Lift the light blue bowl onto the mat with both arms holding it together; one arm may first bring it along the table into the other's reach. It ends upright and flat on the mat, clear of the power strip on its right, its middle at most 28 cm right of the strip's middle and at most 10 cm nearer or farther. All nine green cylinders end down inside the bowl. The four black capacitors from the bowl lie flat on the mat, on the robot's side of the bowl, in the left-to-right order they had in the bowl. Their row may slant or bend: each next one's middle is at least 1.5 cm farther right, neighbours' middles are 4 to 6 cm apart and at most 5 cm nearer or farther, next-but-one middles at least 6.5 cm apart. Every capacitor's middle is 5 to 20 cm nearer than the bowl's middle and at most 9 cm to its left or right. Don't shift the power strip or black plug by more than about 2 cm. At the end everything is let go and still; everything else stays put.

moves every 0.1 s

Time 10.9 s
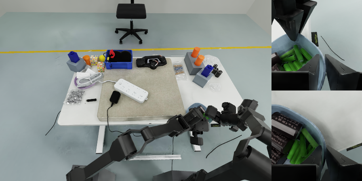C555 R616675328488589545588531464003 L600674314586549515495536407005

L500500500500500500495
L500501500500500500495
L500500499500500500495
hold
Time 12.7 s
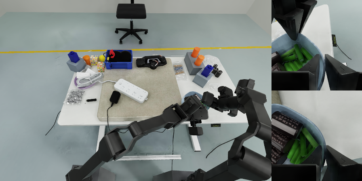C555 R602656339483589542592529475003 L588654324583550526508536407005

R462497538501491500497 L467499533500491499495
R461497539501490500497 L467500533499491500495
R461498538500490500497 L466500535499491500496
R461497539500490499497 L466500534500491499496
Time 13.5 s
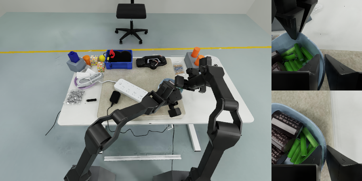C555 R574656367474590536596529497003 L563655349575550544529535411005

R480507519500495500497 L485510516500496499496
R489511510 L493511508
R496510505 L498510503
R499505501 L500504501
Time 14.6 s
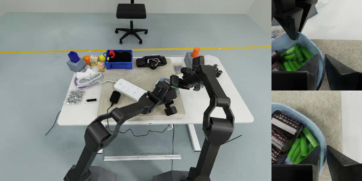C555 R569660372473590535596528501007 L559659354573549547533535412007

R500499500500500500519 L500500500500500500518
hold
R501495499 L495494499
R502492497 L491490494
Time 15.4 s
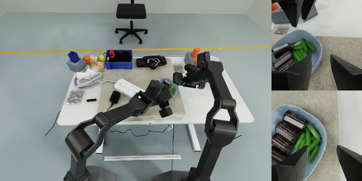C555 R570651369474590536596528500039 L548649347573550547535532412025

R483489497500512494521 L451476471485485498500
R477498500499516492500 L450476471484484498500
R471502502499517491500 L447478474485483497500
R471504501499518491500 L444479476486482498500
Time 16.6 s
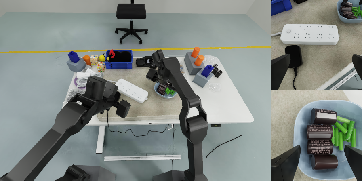C555 R545650370522591535586499449061 L481627331539565565586500449085

L491498501
L496499500
hold
hold
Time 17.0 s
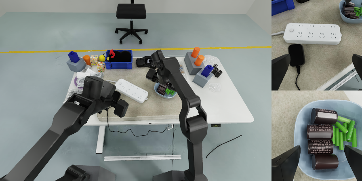C555 R545650370522591535586499449061 L480627331538565565586500450085

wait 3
R500502498498500503500
R499503495497500506500
R499506490494500512500
R498510486491500517500
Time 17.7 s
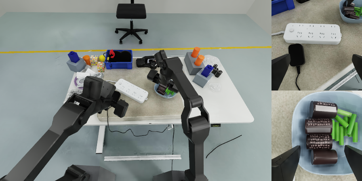C555 R544652367512595529585506448061 L480627331538565565586500450085

R498511485490501520500
R496512484490501521500
R496515491493500515500
R496520497496500508500
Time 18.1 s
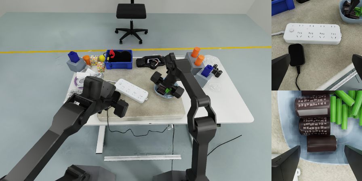C555 R544657362489598518581519445061 L480627331538565565586500450085

R497517502
R498513502
R499506502500500500481
R500503501500500500481
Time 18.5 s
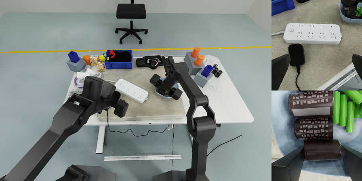C555 R543662362488598517581520445049 L480627331538565565586500450085

R499500501501500500493
R499500500500500500495
R500499500500500500495
R501499500500500500495
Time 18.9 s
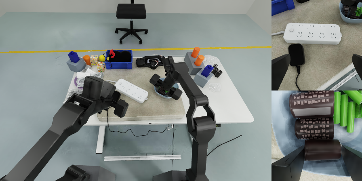C555 R543662362488598517581520445047 L480627331538565565586500450085

R500500500500500500505
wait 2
R500493499
R501485499501500500500
R500475496501503500500
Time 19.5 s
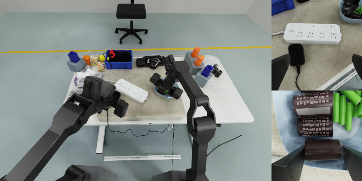C555 R543658362488598518581520445047 L480627331538565565586500450085

R499468492502507499500
R494478482499518497500
R490490474496526496500
R488499468493534495500
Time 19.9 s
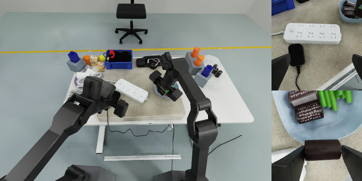C555 R540651354498598517564515425047 L480627331538565565586500450085

R487501464493538494500
R487501463493540493500
R486501464493539493500
R489508471494530495500
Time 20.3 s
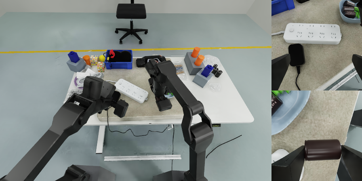C555 R534651340515599505518502402047 L480627331538565565586500450085

R492516478496522496500
R497528489498511498500
R498536496499504499500
R500530499
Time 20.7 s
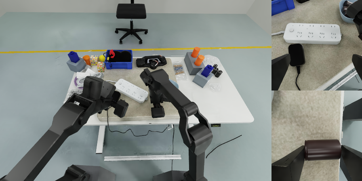C555 R533660336518598500504500400047 L480627331538565565586500450085

R500519500
R500508500
R500502501
R500501500
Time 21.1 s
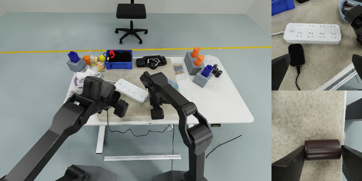C555 R533665336518598500504499400047 L480627331538565565586500450085

hold
hold
hold
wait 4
R500500500500500500514
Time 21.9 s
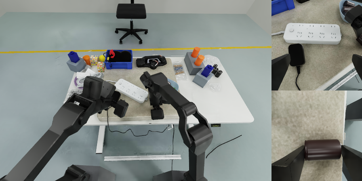C555 R533665336518598500504500400049 L480627331538565565586500450085

R500500500500500500514
R500492500501500501509
R500484500502500501500
R500470503505499501500
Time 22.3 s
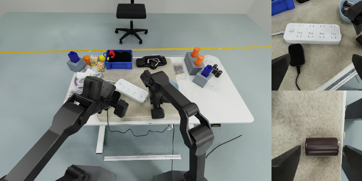C555 R533661336517598503504502400060 L480627331538565565586500450085

R501460504506497501500
R506468515506488498500
R510481526505480495500
R515493537504471491500
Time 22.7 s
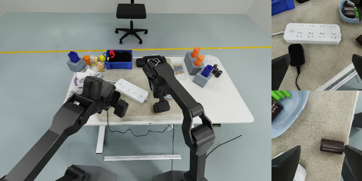C555 R535651341519598511519508402060 L480627331538565565586500450085

R516496544505466489500
R518498548505464488500
R518497548504464488500
R516498543503467489500
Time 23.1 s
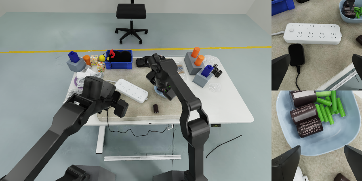C555 R542650361523593529568506427060 L480627331538565565586500450085

R514498538503470490500
R509499526503480493500
R506498517502487495500
R501499507501494498500
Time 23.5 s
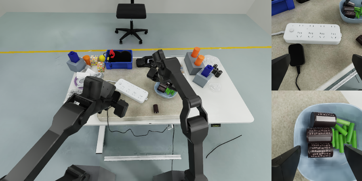C555 R546650371522590537585501448060 L480627331538565565586500450085

R500500502
hold
hold
hold
R499503498498500502500
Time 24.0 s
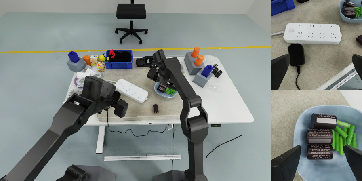C555 R546650371522590537586500449060 L480627331538565565586500450085

R497506496496499503500
R496512494492499505500
R494518492489499507500
R497522495492499505500
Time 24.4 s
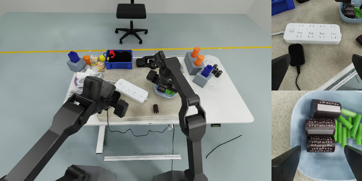C555 R544656368515595527586501449060 L480627331538565565586500450085

R500523501496499503500
R502518504
R502513503
R501506501500500500479
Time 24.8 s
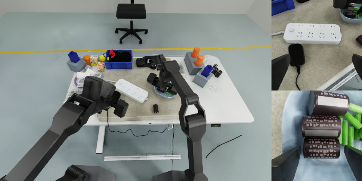C555 R545662369512596525586502450054 L480627331538565565586500450085

R500501501500500500479
R500499500500500500491
R500499501500500500494
R500500500500500500494
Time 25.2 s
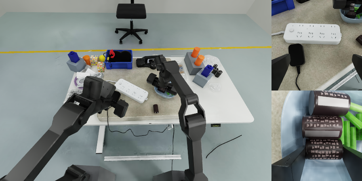C555 R545662369513596525586502450045 L480627331538565565586500449085

R501499501501500500494
R500501500500500500504
hold
hold
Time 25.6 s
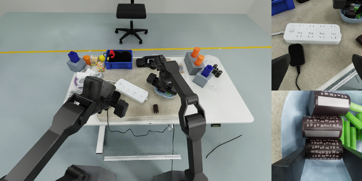C555 R545662369512596525586502450045 L480627331538565565586500449085

hold
hold
R500494499501500500500
R500488499503500500500
R500475498506501501500
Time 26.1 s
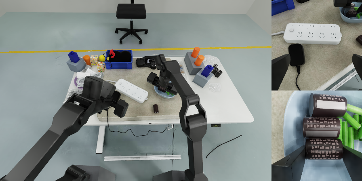C555 R545660369512596526586503450045 L480627331538565565586500449085

R499466495507502501500
R500470488504510502500
R500482480501517503500
R500493470497527504500
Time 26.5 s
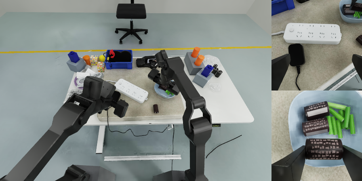C555 R544649364515594529577508436045 L480627331538565565586500449085

R501499464495533505500
R501501460493536506500
R502501459493536505500
R501501461495535506500
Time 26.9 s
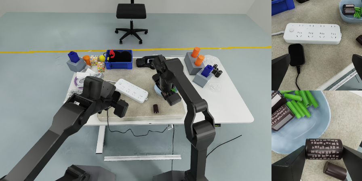C555 R545649348520597513537505407045 L480627331538565565586500449085

R501502462497534506500
R500511472496526504500
R499519480494518502500
R499529490496508501500
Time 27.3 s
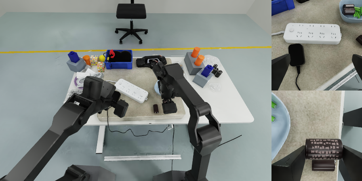C555 R545654337518598501505500400045 L480627331538565565586500449085

R500535496
R500527500
R500515501
R500506500
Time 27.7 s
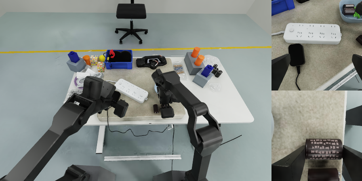C555 R545663337518598500504500400045 L480627331538565565586500449085

R501502499
hold
hold
R500500500500500500516
